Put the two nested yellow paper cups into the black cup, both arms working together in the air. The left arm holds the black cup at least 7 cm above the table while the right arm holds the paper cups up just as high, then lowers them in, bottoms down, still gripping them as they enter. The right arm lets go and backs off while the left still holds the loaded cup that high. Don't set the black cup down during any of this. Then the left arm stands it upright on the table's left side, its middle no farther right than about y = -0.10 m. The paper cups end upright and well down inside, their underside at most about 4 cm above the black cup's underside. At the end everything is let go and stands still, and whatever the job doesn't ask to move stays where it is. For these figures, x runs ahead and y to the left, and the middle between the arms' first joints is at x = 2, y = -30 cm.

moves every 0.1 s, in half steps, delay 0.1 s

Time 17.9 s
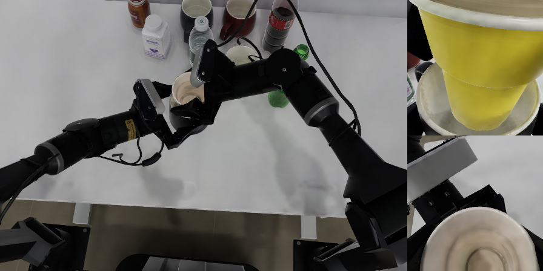C571 R488664328418556507515510598067 L495681329583534544547500411089

R495514508 L500492500
R496508506 L500492500
R498504506 L500492502
R498502506 L498492502
R498502506 L498492502
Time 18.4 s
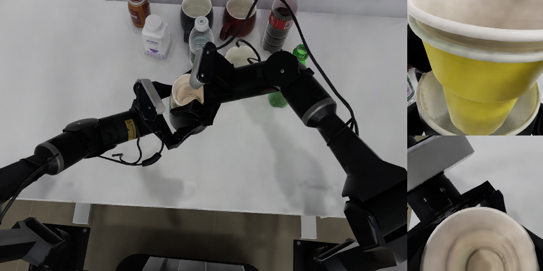C571 R487666328417556507516510598067 L495681329583534544547500411089

R498502506 L500492502
R498502506 L500492500
R498502506 L500492502
R498502506 L498492502
R498502504 L498492502
L500492500
L500492500
L500492502
L498492502
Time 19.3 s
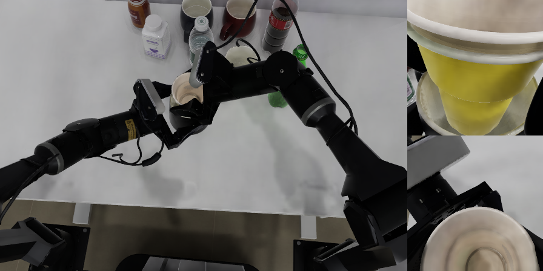C571 R487666329417556508517510598067 L495681329583534544547500411089

R500500498500500500529 L498492502
R500500500500500500529 L498492502
R500500500500500500518 L500492500
L500492500
L500492500
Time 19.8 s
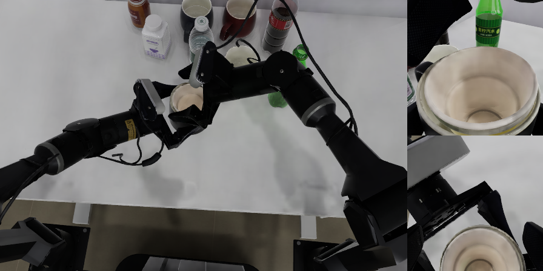C571 R487667329417556508517510598094 L495681329583534544547500411089

L498492502
L498492502
R524482496 L500492502
R548464493502502500500 L500494500
R549462490 L500494500
R559456484504506500500 L500494502
R567458479506512500500 L500494502
R577454478508516501500 L500494502
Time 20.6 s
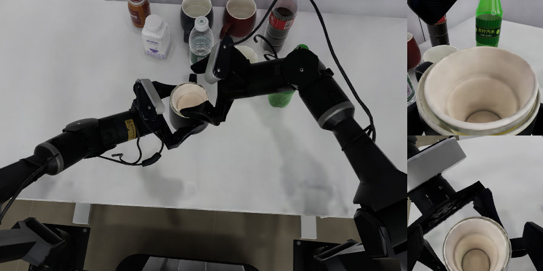C571 R495660329417554513520508598094 L495681329583534544547500411089

R559464482508512501500 L500494500
R559466480508514501500 L479494510500492498490
R564464475508516501500 L457494517500484498490
R574458473508518501500 L441498522500478498490
R559464478506514502500 L451508516498480500490
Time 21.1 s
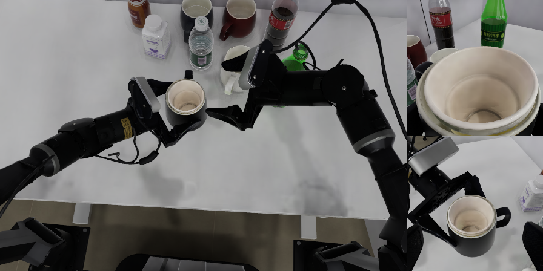C571 R508652326418551527532501595094 L492679331582532547550500413089

R533482484502506500500 L441514520498478502490
R513496489 L426516525498476504490
R505502492 L414518530496474504490
R505502492 L412520530496472502490
R505502492 L414522526496474502490
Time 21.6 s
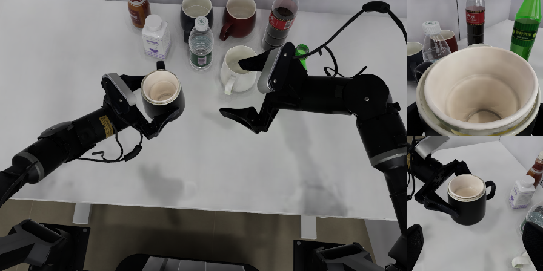C571 R513648324419549532536499593094 L479679336573532560563500423089

R505500492 L417522524498476502490
R503500492 L417522524498476500490
R503500492 L419526524498476500490
R505500492 L421528522498476502490
R503500492 L425538521500474502490
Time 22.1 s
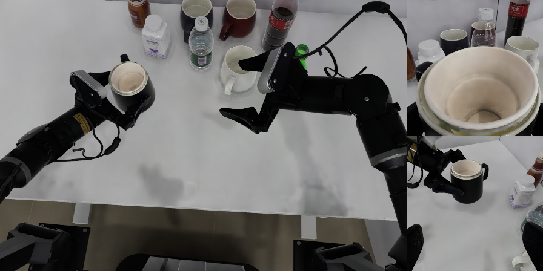C571 R513648324419549532536499593094 L461682343561533572577499436089

R503500492 L427548521500474500490
R503498492 L429556521498474500490
R503500492 L441570518496472500490
R503500492 L455578513498474500490
R503498492 L463576509498476500490
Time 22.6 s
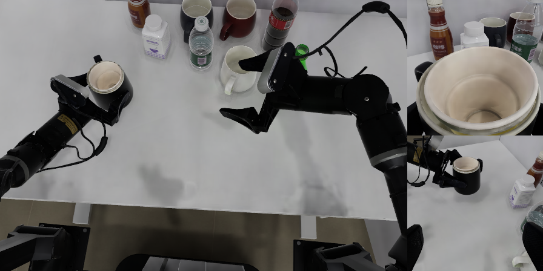C571 R513648324419549532536499593094 L447693348545533583588500453089

R503500492 L472560504500482500490
R503500492 L486548499500490500490
R503500492 L496542496
R503498492 L502540494
R503500492 L501536492498500500490
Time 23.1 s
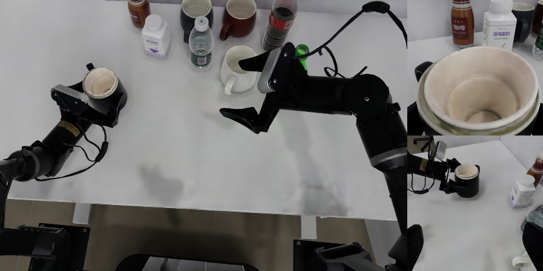C571 R513648324419549532536499593094 L443701350538533587592499461089

R503500492 L501532490
R504500494 L501530490
R504500494 L503530490
R504500494 L501530488498500502490
R504500494 L501528488
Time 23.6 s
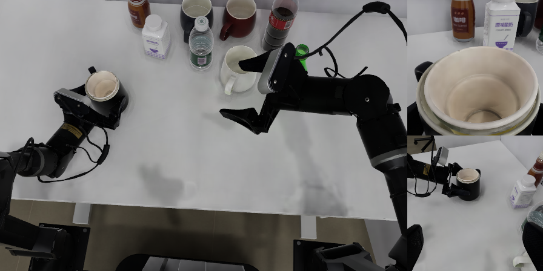C571 R513648324419549532536499593094 L443706350537532587592499461089

R504500496 L501522488
R504502498 L503520488
R504502498 L503520486
R504502498 L503520484494500500490
R504502498 L503520484494500500490
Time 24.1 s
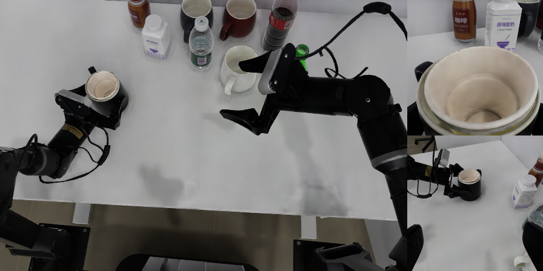C571 R513648323419549531536500593094 L443706351537531588592500462089

R504502498 L503520484494502500490
L503520484494502502490
L503520484494502502490
L503520484494502502490
L503520484494502500490
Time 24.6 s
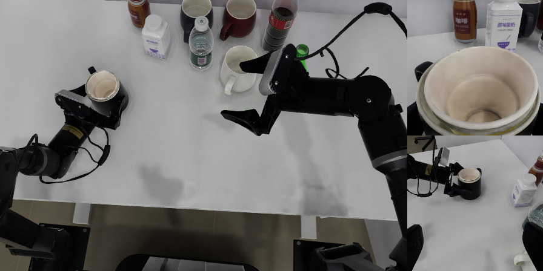C571 R514648323419550531536499593094 L443706351536530588593500462089

L503520484494502500490
L503520484494502500490
L503520484494502502490
L503520484492502503514
L503520484492502503512
L503522484492502503508
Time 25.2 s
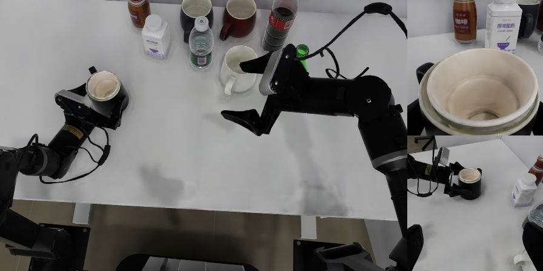C571 R514648323419550531536500593094 L443706351536529588593500462095

L501526484490502503500
L501528484490502503500
L501530482490502503500
L486500449486502505500
L472472414482502505500
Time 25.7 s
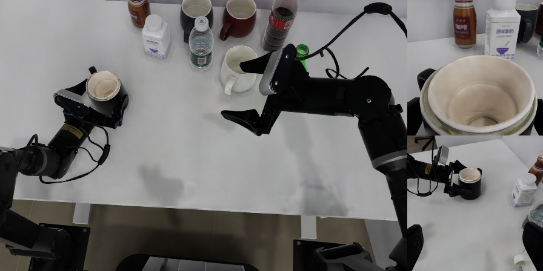C571 R514648323419550531536500593094 L443703351537527589592500462099

L462462384476502508500
L457470373471502508500
L469506408471500508500
L480538445472498508500
L486550473478496508500
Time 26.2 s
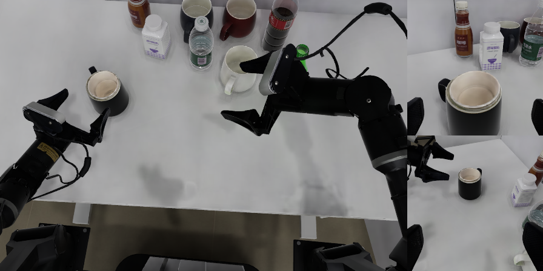C571 R514648323419550531536500593094 L437687335539529587591501459099

L487548483482494505500
L489546485484494503500
L489546485484494503500
L489546485484494503500
L489544487484494503500
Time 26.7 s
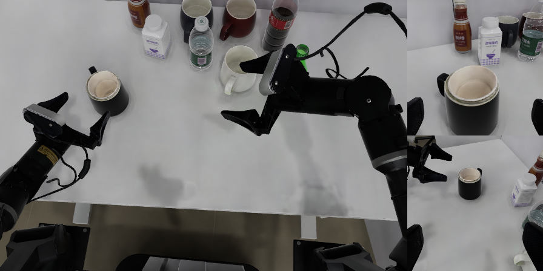C571 R514648323419550531536500593094 L437688333539531587591501459099

L489544487484494503500
L489544487484494503500
L487544487484494505500
L487544487484494505500
L489544487484494503500
L489544487484496503500
L489542487484496503500
L491542487484496503500
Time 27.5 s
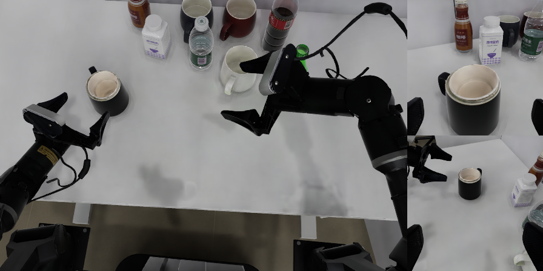C571 R514648323419550531536500593094 L437688333538531587591501460099

L493542486486496503500
L491540489486496503500
L491540489486496503500
L491540489486496503500
L493540486486496503500
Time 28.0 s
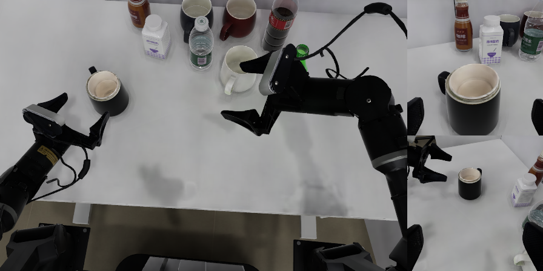C571 R514648323419550531536500593094 L437688333538531587592500460099

L493542486486496503500
L491542489486496503500
L491542489486496505500
L491542487486496505500
L500500500500500500500
hold
L498506498
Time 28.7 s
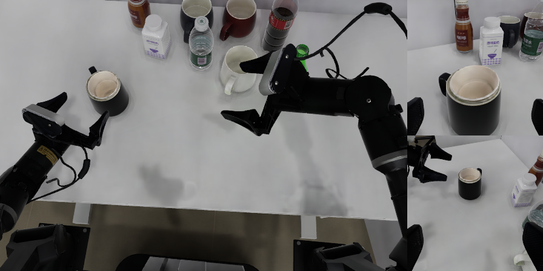C571 R514648323419550531536500593094 L437687334538530587591501459099

L496520496494498502500
L496526494492498503500
L494526494490498503500
L494528494490496503500
L496528494490498503500
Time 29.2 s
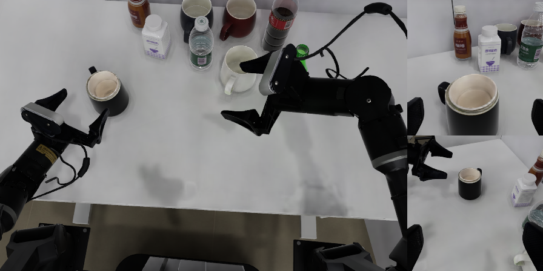C571 R514648323419550531536500593094 L438685334540527588591502459099

L494528494490498503500
L494530494490496503500
L496530494490498503500
L494530494490498503500
L494530494488496503500
L496530494488498503500
L494532494488498503500
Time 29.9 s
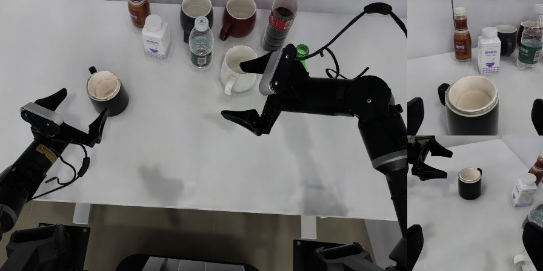C571 R514648323419550531536500593094 L438684334540526588591502459099

L492532495488496503500
L494532494488496503500
L494532494488496503500
L492532495488496503500
L492532495488496505500
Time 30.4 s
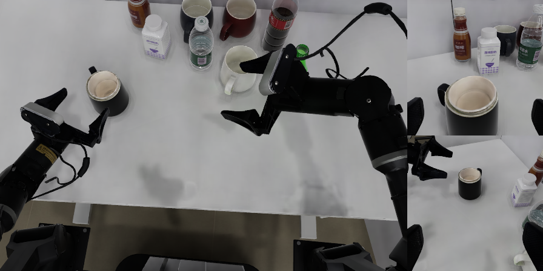C571 R514648323419550531536500593094 L438684334540526588591501458099

L492532495488496503500
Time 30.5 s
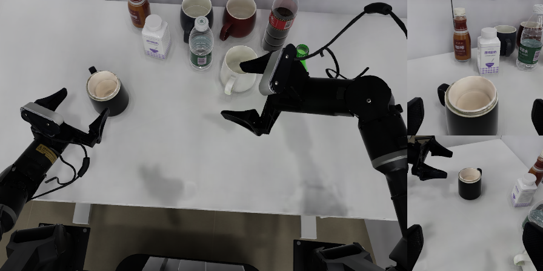C571 R514648323419550531536500593094 L438684334540526588591502458099

done
